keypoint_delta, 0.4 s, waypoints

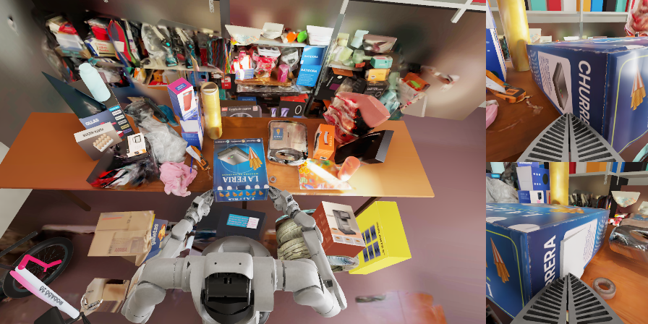R 168 1328 649, -50 36 79, 84 -1 54, 0. L -154 1344 627, 40 36 84, 90 1 -43, 0. Camera 1400, 1 85 53, 100 -2 0

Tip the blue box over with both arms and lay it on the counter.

R491496509497497498496497499 L509496508506496499506497499
